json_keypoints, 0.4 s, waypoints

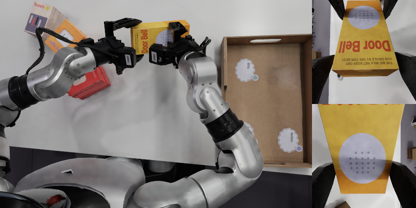R 346 -151 116, 61 37 -70, 77 -9 63, 61. L 339 -78 133, 44 -65 -62, -77 8 -63, 77. Camera 147 -198 740, 7 13 -99, 1 -99 -13
{"right": {"points": [273.0, -194.8, 200.0, 315.0, -147.2, 90.5, 377.3, -154.1, 141.0]}, "left": {"points": [286.1, 0.2, 207.8, 301.7, -73.8, 102.8, 376.1, -81.9, 164.2]}}

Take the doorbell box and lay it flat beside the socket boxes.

{"right": {"points": [273.1, -194.8, 201.5, 321.8, -147.8, 97.4, 371.3, -153.2, 137.8]}, "left": {"points": [286.1, 0.5, 209.3, 303.3, -73.5, 105.2, 375.6, -81.2, 165.4]}}
